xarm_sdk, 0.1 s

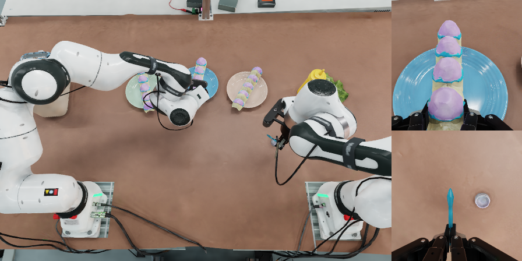R 199 -283 145, -17 2 -98, 75 -64 -15, 4. L 494 57 45, 69 -13 -72, -20 -98 -2, 46. Camera -42 33 1046, 32 2 -95, 0 -100 -2
right.set_servo_cartesian([199.2, -283.1, 144.7, -171.5, 5.5, 50.3])
right.set_gripper_position(43)
left.set_servo_cartesian([494.5, 56.8, 45.3, -178.7, -44.3, -12.6])
left.set_gripper_position(444)

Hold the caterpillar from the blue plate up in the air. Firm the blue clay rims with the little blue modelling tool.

right.set_servo_cartesian([210.2, -276.5, 151.8, -170.7, 4.7, 47.9])
right.set_gripper_position(1)
left.set_servo_cartesian([490.3, 52.7, 33.0, -179.1, -44.5, -11.9])
left.set_gripper_position(443)
